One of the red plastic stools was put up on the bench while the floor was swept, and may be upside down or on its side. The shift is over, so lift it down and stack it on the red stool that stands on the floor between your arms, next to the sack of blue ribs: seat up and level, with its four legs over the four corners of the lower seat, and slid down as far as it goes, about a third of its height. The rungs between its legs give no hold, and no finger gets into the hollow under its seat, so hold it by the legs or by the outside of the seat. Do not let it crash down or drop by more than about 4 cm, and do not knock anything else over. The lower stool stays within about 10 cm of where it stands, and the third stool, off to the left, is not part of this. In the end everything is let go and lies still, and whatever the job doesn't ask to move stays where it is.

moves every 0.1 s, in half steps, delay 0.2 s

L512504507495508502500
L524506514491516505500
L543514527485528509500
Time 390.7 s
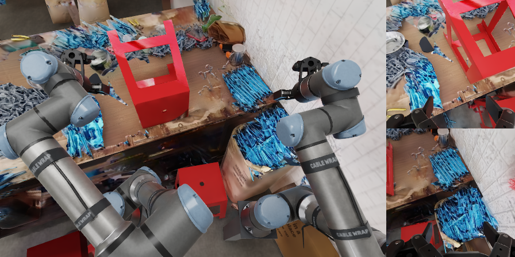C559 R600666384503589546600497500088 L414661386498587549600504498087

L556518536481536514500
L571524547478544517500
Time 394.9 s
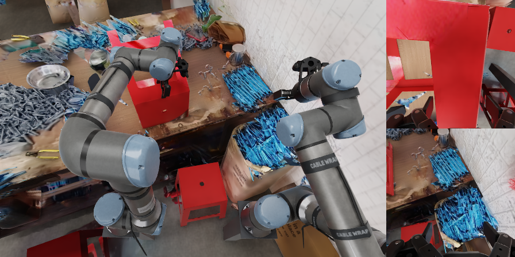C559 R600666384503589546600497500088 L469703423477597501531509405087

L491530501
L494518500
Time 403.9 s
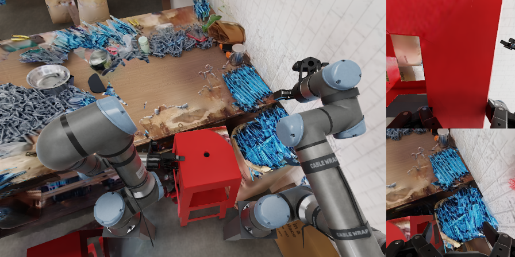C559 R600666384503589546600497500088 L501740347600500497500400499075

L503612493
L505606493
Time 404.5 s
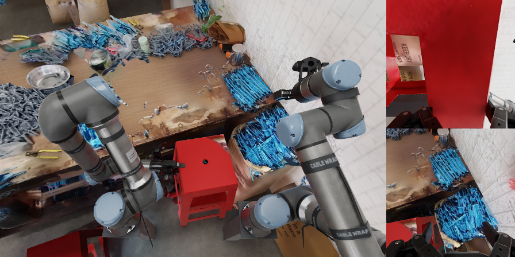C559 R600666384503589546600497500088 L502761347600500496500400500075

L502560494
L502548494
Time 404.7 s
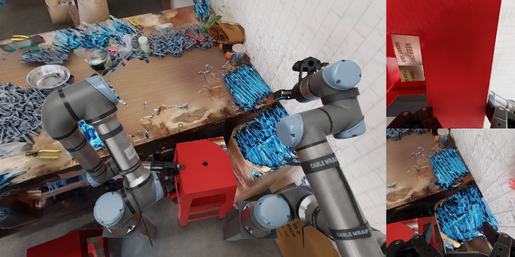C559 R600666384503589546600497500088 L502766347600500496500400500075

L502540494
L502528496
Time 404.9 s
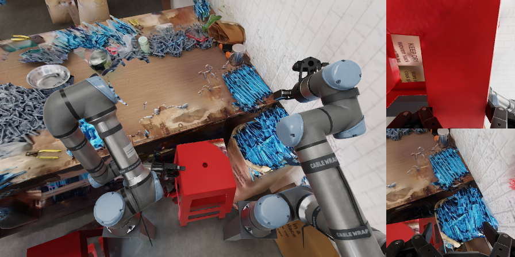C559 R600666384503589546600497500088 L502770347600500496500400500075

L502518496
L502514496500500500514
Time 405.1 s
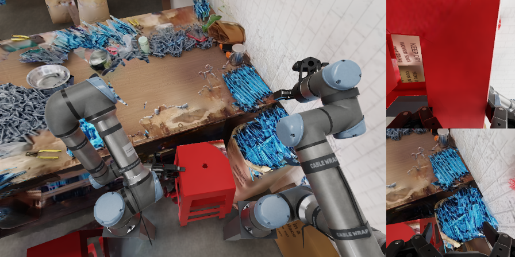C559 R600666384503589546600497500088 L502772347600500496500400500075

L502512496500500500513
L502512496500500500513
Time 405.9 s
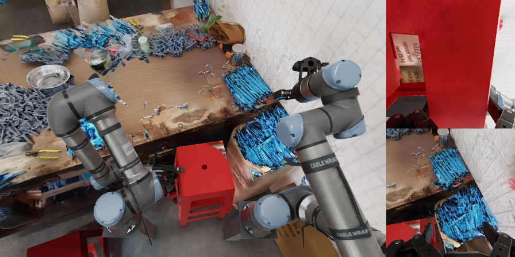C559 R600666384503589546600497500088 L502776347600500497500400499087

hold
hold
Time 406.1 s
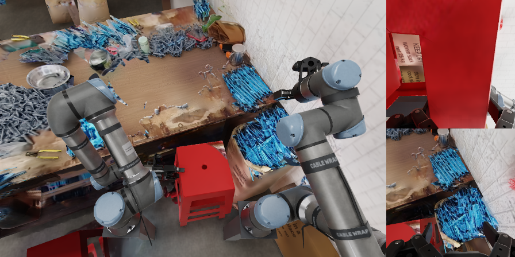C559 R600666384503589546600497500088 L502776347600500497500400499087

hold
hold
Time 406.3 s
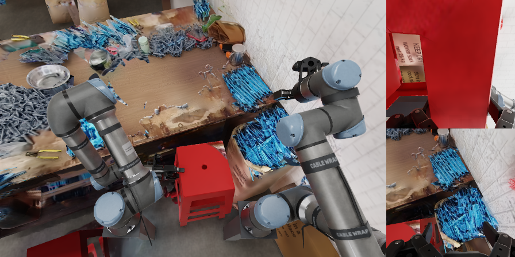C559 R600666384503589546600497500088 L502776346600500497500400499087

hold
hold
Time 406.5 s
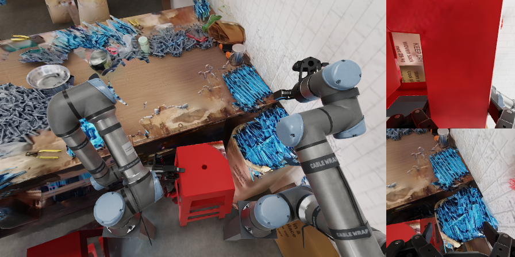C559 R600666384503589546600497500088 L502776346600500496500400499087

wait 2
L482498501
L466498503
L438498504
L413498505
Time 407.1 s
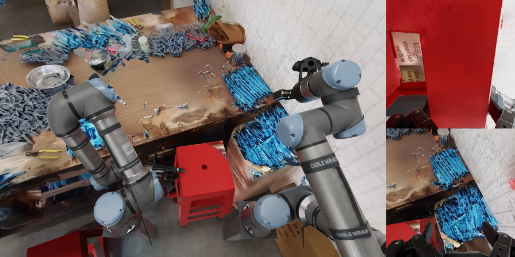C559 R600666384503589546600497500088 L501776346600500496500400500087

L398474505
L392450505
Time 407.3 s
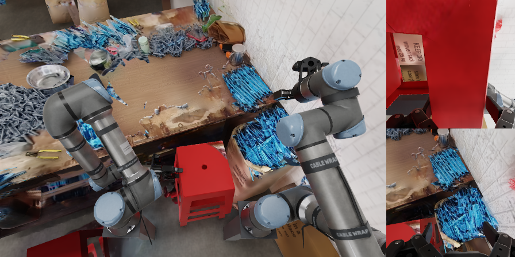C559 R600666384503589546600497500088 L498775346600499496499400500087

L414418503
L438394503
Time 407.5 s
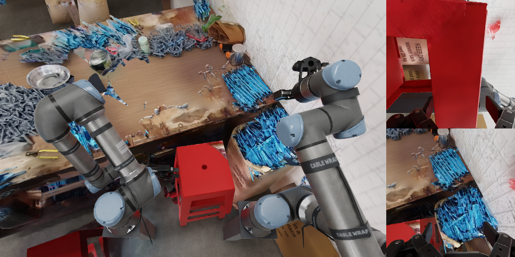C559 R600666384503589546600497500088 L493775347600499496499400500087

L463384500
L481382499
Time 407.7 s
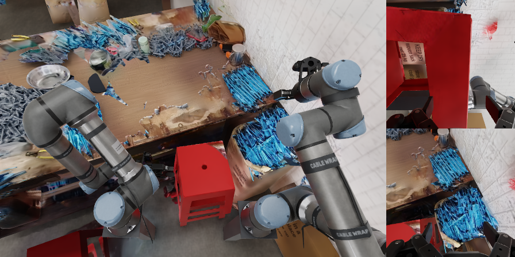C559 R600666384503589546600497500088 L486769347600500496500400499087

L492412499
L496440498
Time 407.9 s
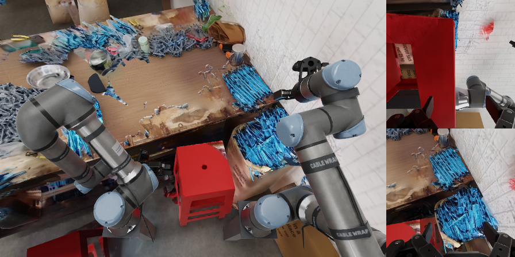C559 R600666384503589546600497500088 L484763347600500496500400499087

L498466499
L500484500
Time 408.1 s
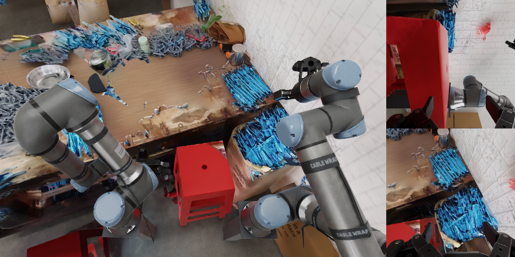C559 R600666384503589546600497500088 L483757347600500496500400499087

L500492500
hold
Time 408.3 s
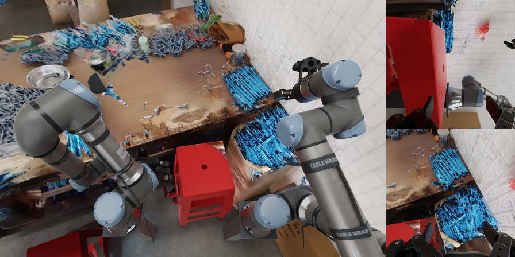C559 R600666384503589546600497500088 L483755347600500496500400499087

hold
hold
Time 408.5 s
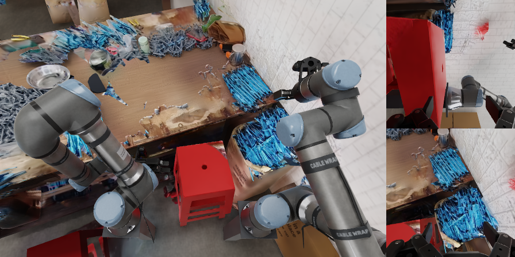C559 R600666384503589546600497500088 L483754347600500496500400499087

hold
hold
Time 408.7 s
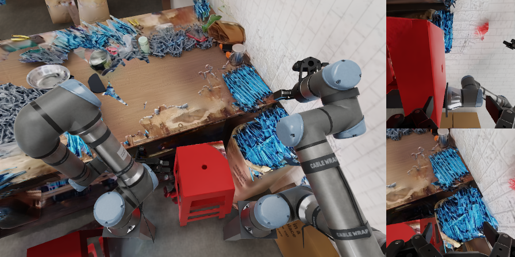C559 R600666384503589546600497500088 L483754347600500496500400499087

hold
hold
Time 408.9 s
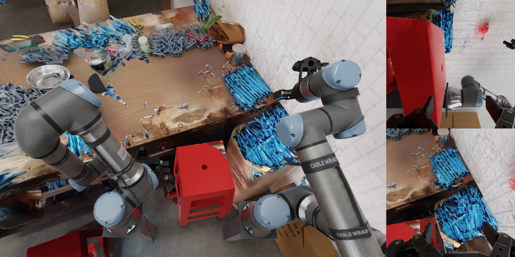C559 R600666384503589546600497500088 L483754347600500496500400499087

hold
hold
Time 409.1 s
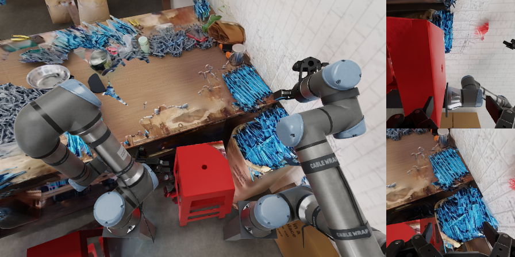C559 R600666384503589546600497500088 L483754347600500496500400499087

hold
hold
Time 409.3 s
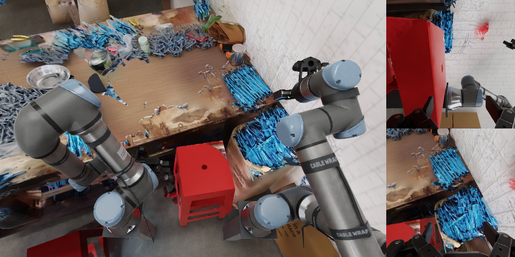C559 R600666384503589546600497500088 L483754347600500496500400499087

hold
hold
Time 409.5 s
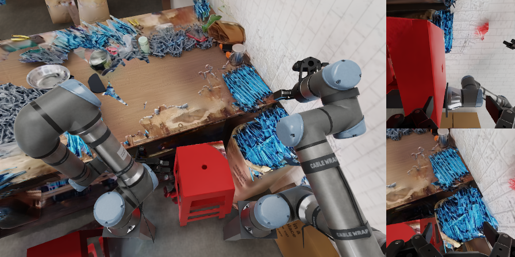C559 R600666384503589546600497500088 L483754347600500496500400499087

hold
hold
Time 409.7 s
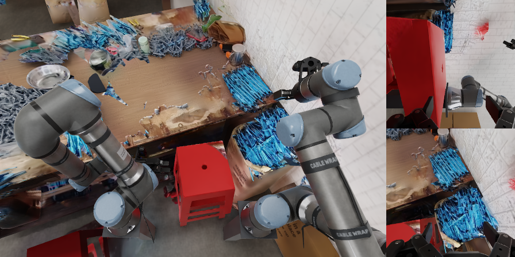C559 R600666384503589546600497500088 L483754347600500496500400499087

done
